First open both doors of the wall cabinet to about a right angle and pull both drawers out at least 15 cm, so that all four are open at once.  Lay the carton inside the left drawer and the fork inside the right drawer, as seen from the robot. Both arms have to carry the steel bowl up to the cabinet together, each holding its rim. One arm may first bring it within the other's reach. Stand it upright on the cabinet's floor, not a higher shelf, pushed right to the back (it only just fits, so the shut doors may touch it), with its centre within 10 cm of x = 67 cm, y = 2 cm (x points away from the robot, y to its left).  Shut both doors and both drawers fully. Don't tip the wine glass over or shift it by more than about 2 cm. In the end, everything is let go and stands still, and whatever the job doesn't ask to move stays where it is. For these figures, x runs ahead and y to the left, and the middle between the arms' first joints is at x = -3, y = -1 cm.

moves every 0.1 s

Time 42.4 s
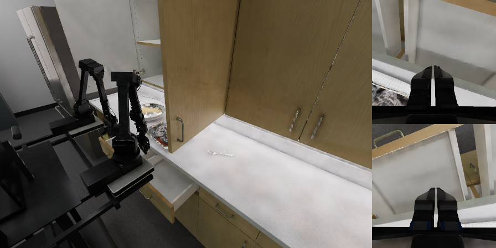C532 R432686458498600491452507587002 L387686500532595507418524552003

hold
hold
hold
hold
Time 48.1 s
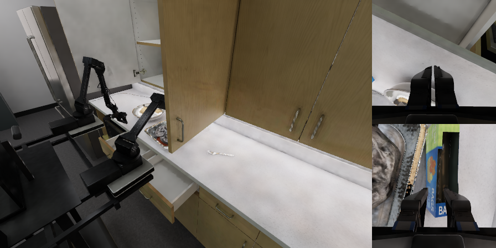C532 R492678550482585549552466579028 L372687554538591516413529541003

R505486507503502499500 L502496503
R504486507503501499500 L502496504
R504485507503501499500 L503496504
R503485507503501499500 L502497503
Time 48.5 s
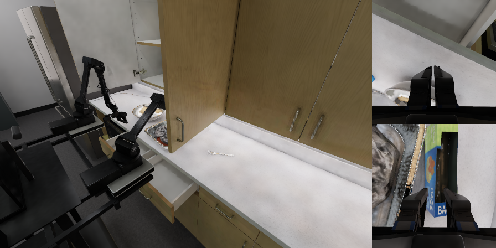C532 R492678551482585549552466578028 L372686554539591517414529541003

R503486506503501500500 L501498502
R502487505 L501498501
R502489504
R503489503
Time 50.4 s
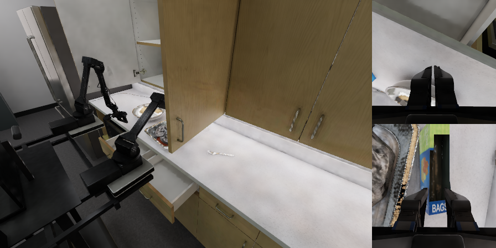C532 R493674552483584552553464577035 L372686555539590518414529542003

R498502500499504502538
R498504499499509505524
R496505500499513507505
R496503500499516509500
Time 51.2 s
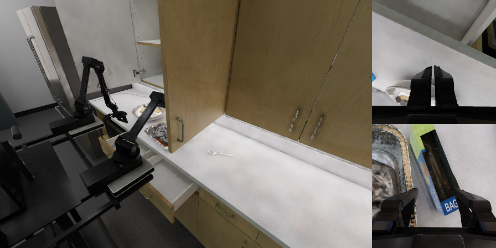C532 R492677551485582555583481552065 L372686555539590518414529542003

R491498502499518511500
R492496502499519512500
R493496501498519512500
R494495501498518511500
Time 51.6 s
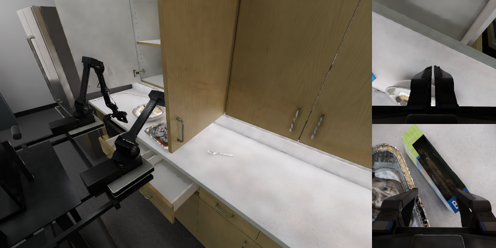C532 R491676551487581557595495530065 L372686555539590518414529542003

R494495501499518511500
R495495500499518511500
R495494501499518511500
R496495500498518511500
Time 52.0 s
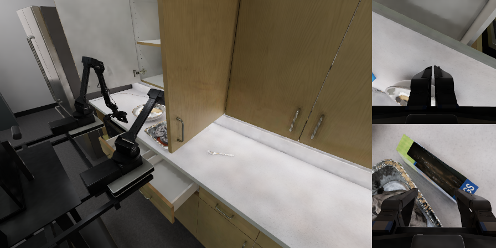C532 R490674550489581558599510506065 L372686555539590518414529542003

R496495500499518512500
R495495500499518511500
R496496500499519511500
R497496500499519511500
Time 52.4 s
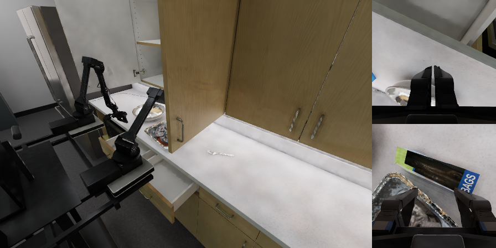C532 R490673550492580559595524481065 L372686555539590518414529542003

R497498500498518511500
R498498499498518511500
R498498499498517511500
R500496499499517511500
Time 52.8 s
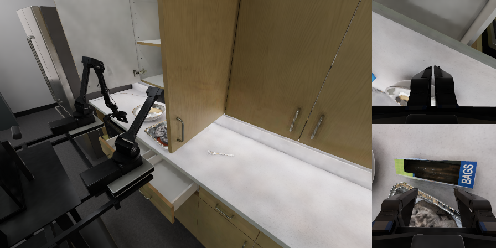C532 R490672549494580560583538458065 L372686555539590518414529542003

R500497499499517511500
R502498499499518511500
R503499499498518511500
R505500499498518511500
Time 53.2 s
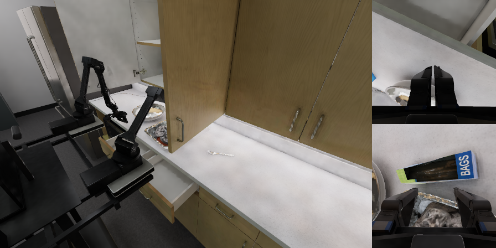C532 R490672549495580560564549440065 L372686555539590518414529542003

R505500498499518511500
R507503498499518511500
R508505498498519511500
R509508499498519510500
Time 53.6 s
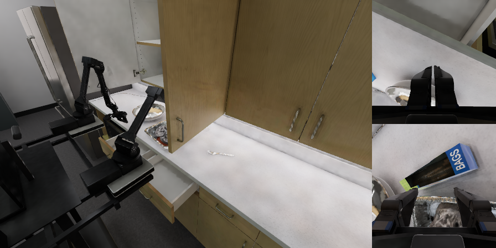C532 R492672549497580560539556427065 L372686555539590518414529542003

R510511499498519510500
R509515500498518510500
R509519500498518511500
R510518500498518511500
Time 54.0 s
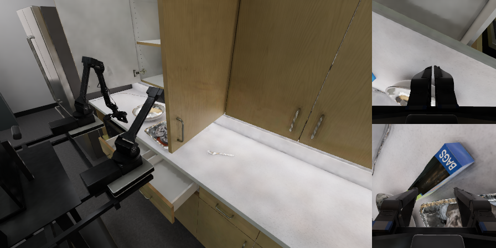C532 R494674549499581559512559420065 L372686555539590518414529542003

R510515500498519511500
R509510500498518512500
R509506501498517512500
R510501500497517512500
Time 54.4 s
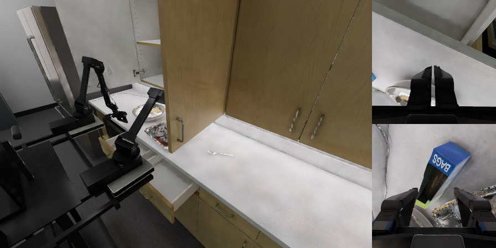C532 R496673550500581558483557420065 L372686555539590518414529542003

R509500500497517513500
R509497500497516513500
R508496501497515513500
R508500501497513510500
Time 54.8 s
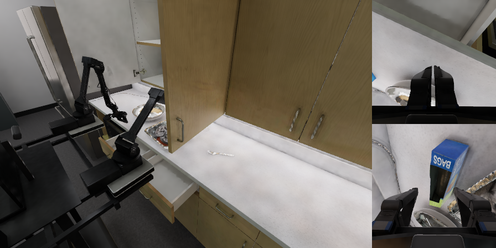C532 R498669550498582557456551426065 L372686555539590518414529542003

R506507502497511508500
R505517504497507505500
R503525506497503502500
R502526506
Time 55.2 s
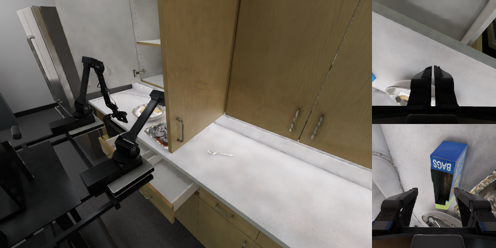C532 R500672552498583556447546429065 L372686555539590518414529542003

R501525504
R500518502
R500512501
R500511501
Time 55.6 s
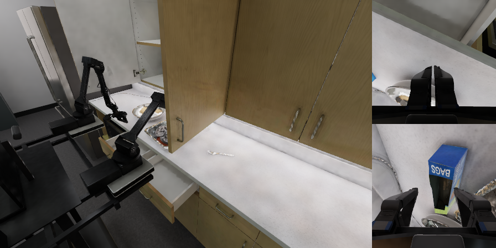C532 R501674553498583555446546429065 L372686555539590518414529542003

R499511501
R500516501
R500519503
R501522503
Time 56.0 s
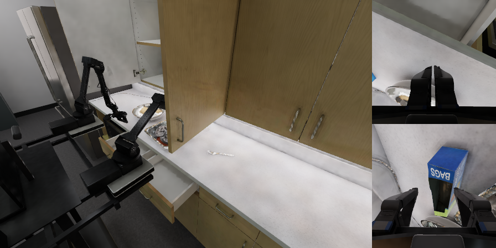C532 R501677554498583555446546429065 L372686555539590518414529542003

R500524502
R500524501
R499522501
R500518501
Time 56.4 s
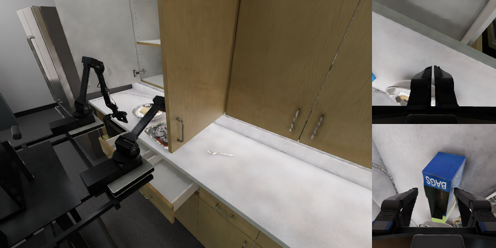C532 R501682554498584555446545429065 L372686555539590518414529542003

R499516500
R499512500
R499511500
R499509500
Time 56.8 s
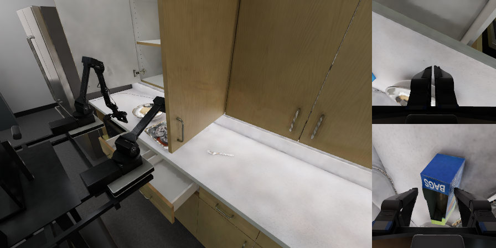C532 R501683554498584555446545429065 L372686555539590518414529542003

R499509500
R499508500
R499509500
R499507500500499499472
R499504500500499500472
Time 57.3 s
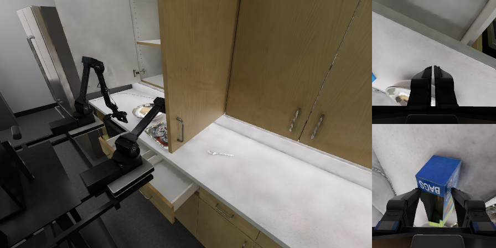C532 R501685554498584555447545429047 L372686555539590518414529542003

R498503500500499500483
R501502499
R502502498
hold
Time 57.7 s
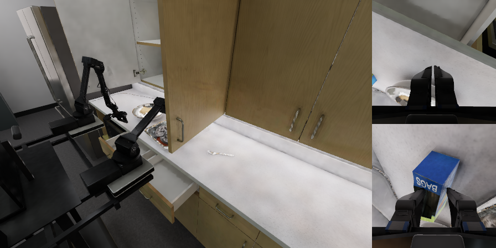C532 R501685555498583555447546428038 L372686555539590518414529542003

hold
R500496499
R501491499
R499480499
R499468500501501500500
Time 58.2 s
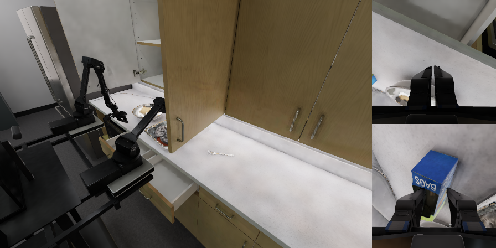C532 R500684554497584554447545428038 L372686555539590518414529542003

R498467502
R497470505503503500500
R499481503502502500500
R499485503
